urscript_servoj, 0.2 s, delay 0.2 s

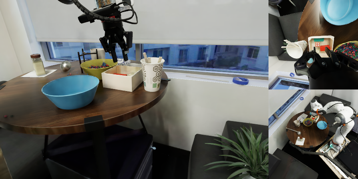R joints 32 -1 -32 -126 -14 128 -7, 541 -38 113, 4 -18 -98, -27 94 -19, 48. Camera 152 -488 253, 65 63 -42, 69 -73 -3
servoj([0.5604, -0.0244, -0.5621, -2.2044, -0.2530, 2.2412, -0.1307])
rq_move(117)

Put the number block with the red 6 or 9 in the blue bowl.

servoj([0.5549, 0.0230, -0.5623, -2.2136, -0.2515, 2.3020, -0.1319])
rq_move(119)
